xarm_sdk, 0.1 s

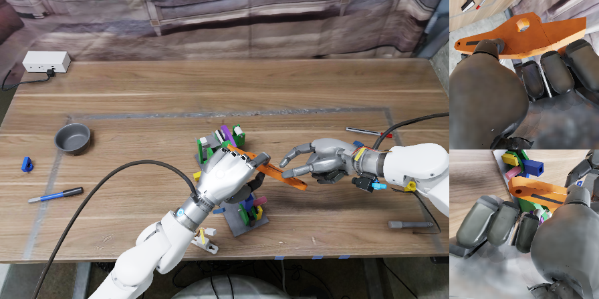R 445 -123 195, -27 85 -46, -78 9 62, 53, tips -49 -130 237, -46 -196 238, -14 -141 137, 7 -140 130, 21 -146 122. L 449 -71 203, 58 -56 -59, 61 -18 77, 14, tips -55 158 216, -56 179 216, -25 149 131, -6 151 126, 10 156 118. Camera 37 28 877, 57 -1 -82, -3 -100 0
right.set_servo_cartesian([444.5, -123.4, 195.0, 126.5, 39.4, -137.4])
right.set_gripper_position(483)
right.move_thumb(-48.5, -129.8, 237.4)
right.move_index(-46.2, -196.1, 237.7)
right.move_middle(-13.6, -141.1, 136.8)
right.move_ring(7.0, -139.8, 130.2)
right.move_little(20.8, -146.3, 122.0)
left.set_servo_cartesian([449.0, -71.1, 203.4, 127.3, 13.4, 56.2])
left.set_gripper_position(123)
left.move_thumb(-55.4, 158.0, 216.3)
left.move_index(-55.9, 179.5, 216.4)
left.move_middle(-24.9, 149.4, 130.6)
left.move_ring(-5.8, 150.9, 125.7)
left.move_little(10.2, 155.9, 118.1)

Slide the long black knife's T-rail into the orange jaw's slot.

right.set_servo_cartesian([456.3, -149.3, 207.5, 127.4, 39.3, -137.5])
right.set_gripper_position(484)
right.move_thumb(-48.5, -129.9, 237.3)
right.move_index(-46.1, -196.0, 237.7)
right.move_middle(-13.6, -141.1, 136.7)
right.move_ring(7.0, -139.8, 130.1)
left.set_gripper_position(0)
left.move_index(-56.0, 179.6, 216.4)
